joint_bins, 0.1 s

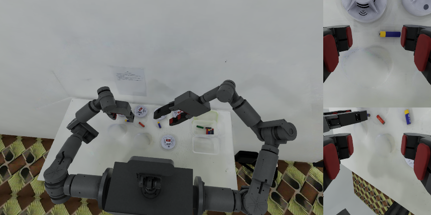R joints 12 70 21 -71 -63 -84 -124, 448 -18 207, -3 64 -76, 4 -76 -64, 106. L joints -151 -85 138 -96 -45 121 -58, 515 273 45, 21 -3 -98, -12 -99 0, 106. Camera -135 -40 1271, 53 4 -85, 9 -100 1

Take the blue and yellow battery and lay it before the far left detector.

128 128 128 128 128 128 128 255 125 127 127 129 126 130 128 255
